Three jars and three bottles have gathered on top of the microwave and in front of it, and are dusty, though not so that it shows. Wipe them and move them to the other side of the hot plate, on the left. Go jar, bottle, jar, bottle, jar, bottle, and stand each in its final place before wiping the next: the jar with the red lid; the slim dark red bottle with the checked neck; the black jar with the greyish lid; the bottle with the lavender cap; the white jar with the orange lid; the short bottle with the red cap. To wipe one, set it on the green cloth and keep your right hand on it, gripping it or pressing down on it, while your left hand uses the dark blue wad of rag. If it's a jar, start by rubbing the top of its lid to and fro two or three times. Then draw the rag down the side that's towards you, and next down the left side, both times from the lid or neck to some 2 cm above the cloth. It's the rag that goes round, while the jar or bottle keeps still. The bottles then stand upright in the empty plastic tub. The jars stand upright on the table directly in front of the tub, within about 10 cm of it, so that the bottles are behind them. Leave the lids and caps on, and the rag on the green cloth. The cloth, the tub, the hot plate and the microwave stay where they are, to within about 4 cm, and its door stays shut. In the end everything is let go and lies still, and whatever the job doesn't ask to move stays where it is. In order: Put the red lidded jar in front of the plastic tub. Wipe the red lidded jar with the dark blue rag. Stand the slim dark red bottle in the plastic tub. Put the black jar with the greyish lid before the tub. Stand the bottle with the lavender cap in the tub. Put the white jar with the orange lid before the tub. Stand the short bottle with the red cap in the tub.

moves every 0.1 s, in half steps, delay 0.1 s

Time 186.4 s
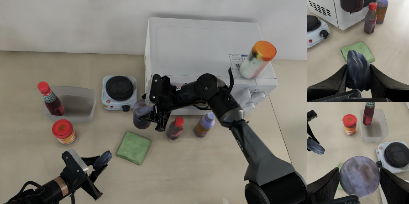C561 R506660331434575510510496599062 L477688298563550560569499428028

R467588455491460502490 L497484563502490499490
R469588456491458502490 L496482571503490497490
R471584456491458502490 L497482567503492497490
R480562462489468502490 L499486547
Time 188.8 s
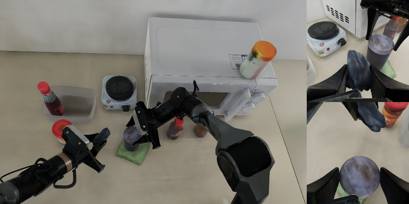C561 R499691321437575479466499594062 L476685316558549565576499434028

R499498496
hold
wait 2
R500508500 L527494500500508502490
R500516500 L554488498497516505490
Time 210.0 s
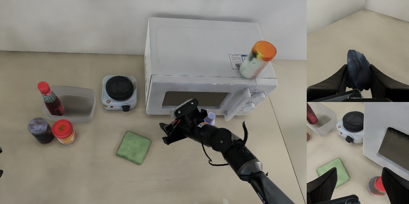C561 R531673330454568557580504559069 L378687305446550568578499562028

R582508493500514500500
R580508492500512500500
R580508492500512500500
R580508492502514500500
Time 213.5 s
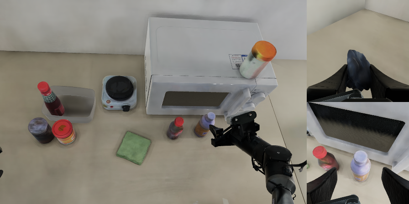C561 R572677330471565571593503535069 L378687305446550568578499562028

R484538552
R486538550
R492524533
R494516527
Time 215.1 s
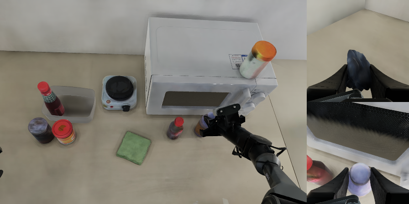C561 R568687341473565571594501535032 L378687305446550568578499562028

R501496502
hold
R498496500
R498496500
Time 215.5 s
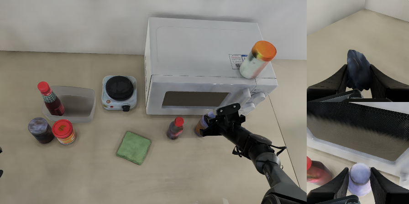C561 R569687342473565571594501535032 L378687305446550568578499562028

R498482501
R498468501502500500490
R498458501
R498454500
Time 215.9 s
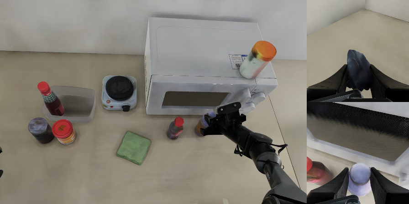C561 R569685342473566571594501535032 L378687305446550568578499562028

R498466500
R496480499
R498488500
R498490500
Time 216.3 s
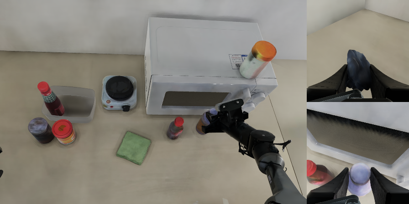C561 R569681342473566571594501535032 L378687305446550568578499562028

R498490500
R498490500
R500492500
R500494500
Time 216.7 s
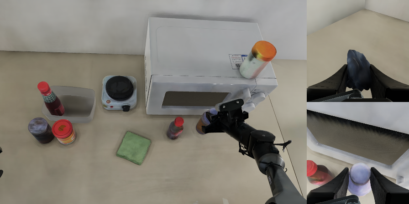C561 R568681342473565571594501535032 L378687305446550568578499562028

hold
hold
hold
hold
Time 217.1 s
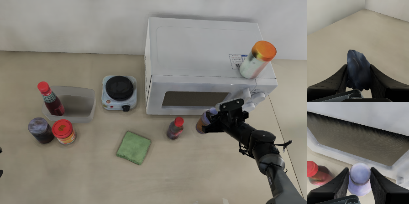C561 R568680342473565571594501535032 L378687305446550568578499562028

hold
R491494488 L520500501500508502490
R481488475502502499490 L538500503500514502490
R467496455 L563502505501524502490
R461512439498500500490 L579506504500530502490
R461516431494500499490 L587508504500534502490
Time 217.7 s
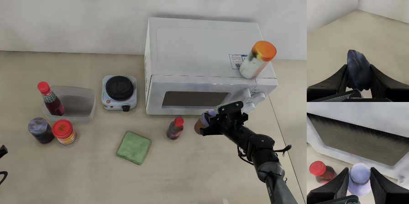C561 R565677338473563573594500535032 L384686306451548573583499556028

R462514427492498498490 L589506505500534502490
R459512431495494497490 L590506503498536500490
R456512432497490497490 L590508503496536499490
R448514441499484498490 L588508500494536499490
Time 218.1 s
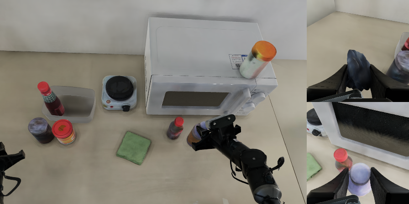C561 R557678326469564570592501539032 L398686308467547582593500538028

R444512448500478498490 L590508501494538499490
R440502457500468498490 L586508500494538499490
R440492465500462498490 L585510497494536499490
R439482473500456498490 L587510498496538499490
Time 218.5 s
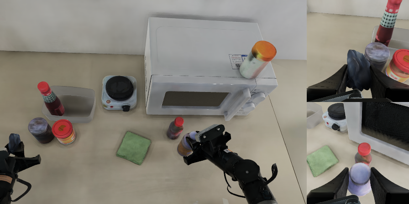C561 R547678317460564565586501551032 L413686310485548587599500517028

R437474481500452498490 L587510498496538499490
R439472490500452498490 L585512495496538499490
R438478494499452498490 L583512495498538500490
R437484497499452498490 L585512497499538498490
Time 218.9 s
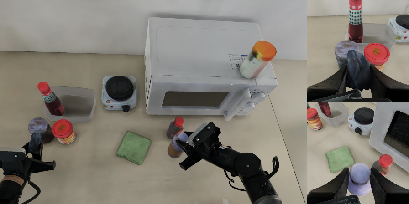C561 R537673314444564553570501572032 L427686310505548587600500494028

R434488499499452498490 L587512496500538498490
R434496503499452498490 L588512494500538498490
R431500506499452498490 L586510494500538500490
R430506508500452500490 L583512495500536500490
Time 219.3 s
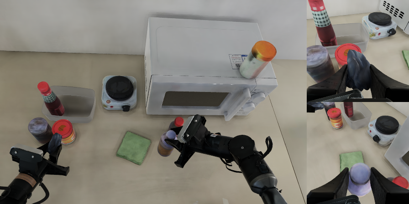C561 R527670315433565537548500588032 L441688310525548584596499472028

R432510511500452500490 L585510495500536500490
R432512511500452502490 L587504498502536499490
R431512513499452504490 L589502498502536499490
R433514513499452504490 L589500498504536499490
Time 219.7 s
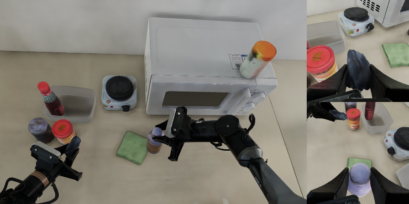C561 R516671317427566517522499597032 L455691309541550577589498454028

R438512510499456504490 L582502499502532499490
R454510505499468504490 L560500498502524500490
R460518503498470501490 L548500497502518500490
R465524502498472501490 L540502497500516500490
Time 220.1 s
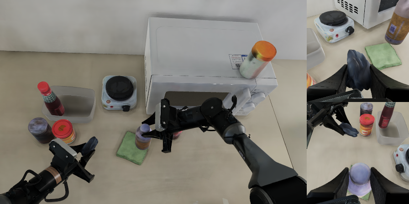C561 R508672320424564501501499600032 L467691310553549570580499440028

R465528502498472500490 L536502496500514500490
R472524497498478500490 L528500496500512500490
R481524495498484500490 L517500496500508500490
R487524495498488501490 L509500498
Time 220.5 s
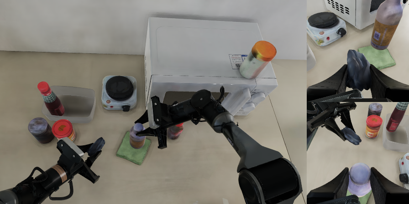C561 R503675321424565492488499599032 L472692310557549566576499435028

R491526494498492501490 L505500497
R491524494498492501490 L505500497
R489524493496494501490 L504498499
R489524493496494501490 L504498499
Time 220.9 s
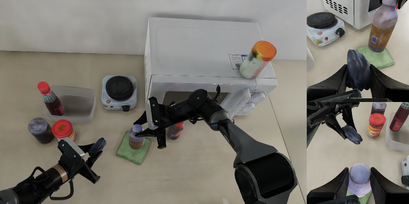C561 R503678321425565489484499599032 L472692309557549566575499434028

R489518493
R491512496
R491508496
R491506496
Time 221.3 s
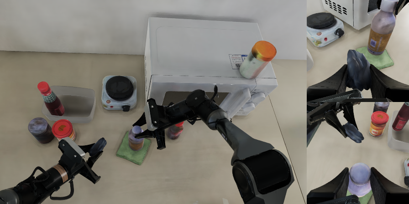C561 R503680321425565487483500598032 L473691309558549565575499434028

R491506496
R493506496
R495504497
R496502499
hold
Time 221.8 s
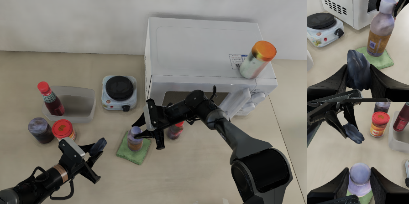C561 R502681321425565486482500598032 L473691309558549565575499434028

hold
hold
hold
R500510498
R500522498
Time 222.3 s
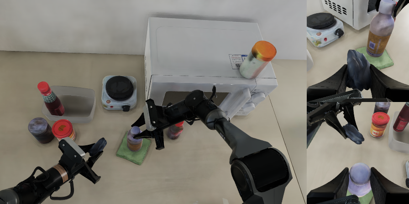C561 R501681321425564486482500598032 L473691309558549565575499434028

R500526498 L521498489500502500490
R500528500 L544494478500504498490
R504526501 L562490473502506500490
R506524499499502496490 L567490477500504500490
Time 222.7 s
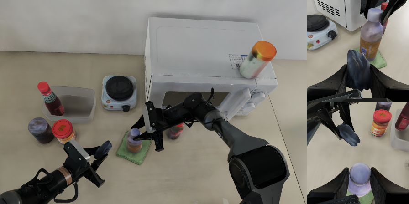C561 R501684320425564485481501598032 L478690306561548563572499431028

R506522499 L565494478500504502490
R511528498497500493490 L564496488500504502490
R513534497498500491490 L566496499500504502490
R511532490498500491490 L554498525
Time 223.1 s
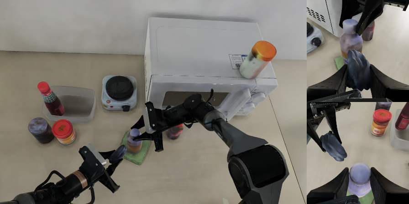C561 R501685320424564486482500598032 L491688303564547561569499428028

R508532483498500491490 L541500545
R510530486498500491490 L519510533
R511530486498500491490 L507518512
R514530485496498491490 L504536501495498505490
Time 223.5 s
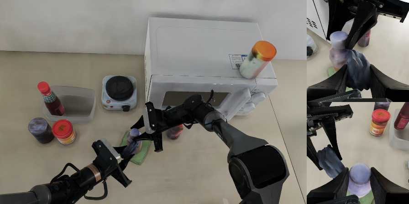C561 R501685320424564487483500599032 L499688307566547559567500426028

R514530483496498491490 L505550497492496506490
R514530483496496491490 L500574498490496508490
R514530483496496491490 L491592502487494511490
R514530483496496491490 L486594509488492509490
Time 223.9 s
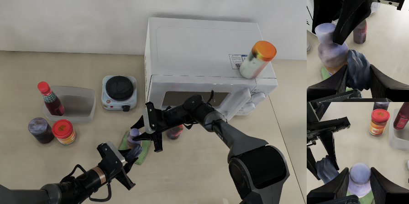C561 R501685321424564488484500599032 L502695305566549557565501424028

R514530483498496491490 L484590508490492508490
R514528485498496491490 L485574511492492506490
R511524488496498491490 L485560511493492504490
R511526496496498493490 L483532492495492503490
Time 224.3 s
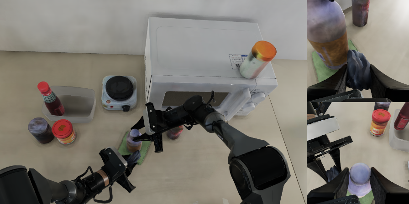C561 R501685320424564488483499599032 L501709305563556554565500424028

R509524506496498493490 L484510474498492500490
R509524504496498493490 L465480475500494498490
R510524502496498493490 L443458482503494497490
R510524502496500493490 L446454493503496497490
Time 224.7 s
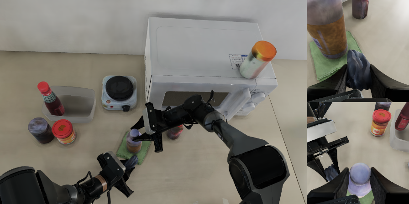C561 R501685320424564487482499598032 L499710301562557555567499426028

R510524500496500493490 L449448508505496497490
R510524500496500493490 L451442517505498497490
R510524500497500493490 L457452517
R510524500496500493490 L469452526504500499490
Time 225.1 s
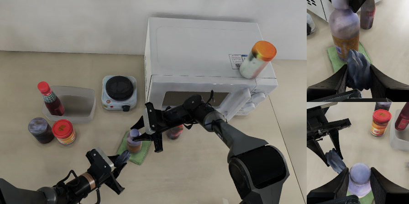C561 R501685320424564487482499598032 L492700303562552558569498428028

R510524502496500493490 L477448538504500499490
R510524502496500493490 L483452535
R510524500497500493490 L493450546505500497490
R510524500497500493490 L502448552
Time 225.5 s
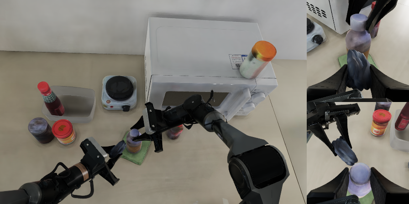C561 R501685320424564487482499598032 L489692309563550559569499427028

R504524501497500493490 L525462541503500497490
R496524501496500493490 L543478527
R498524501496500491490 L526500512
R498524501498500491490 L505516503
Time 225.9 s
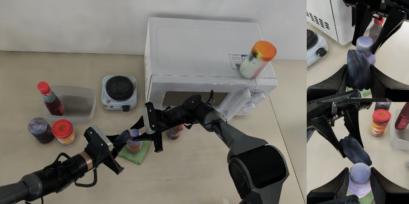C561 R501685321424564487483500599032 L492686315564548560569498428028

R499524496499496494490 L499526498499504504490
R499522494499496494490 L493538494499504506490
R499522494499496494490 L494558492496504509490
R499522494499494494490 L494576490493504511490
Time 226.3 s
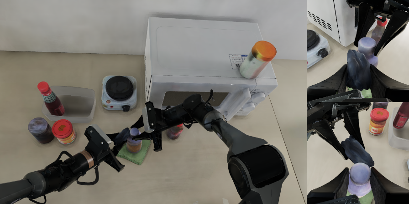C561 R501685321424564488485501599031 L492686317564546562570498429028

R499522494499494494490 L495596486490504516490
R499522494499494496490 L495612478485506519490
R501522496499496496490 L495622470482508523490
R501522496499496494490 L499624463484512523490
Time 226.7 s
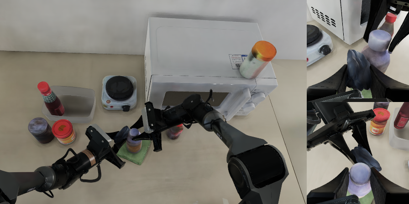C561 R501685321424564487484501599031 L491694321562545564573497432028

R501522496499498494490 L501610461486514523490
R500522498497498495490 L507576469492512515490
R511522498497498495490 L490534471498510508490
R518522500497498493490 L471510466501508504490
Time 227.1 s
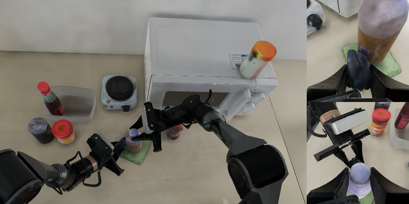C561 R500685320425564487483500599031 L490710317558557558572498430028

R510518500499500496490 L467478466504508501490
R504514501 L471454473507506497490
R500510500499500498490 L479444485507502496490
R500508502 L480454487
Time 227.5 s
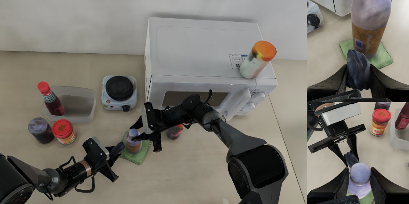C561 R500685320425564487482500598031 L487707312562555556568499427028

R497494505498500500490 L477452486502498499490
R490480506500500502490 L473444483503498497490
R492482506 L477460486
R495484505 L482484490
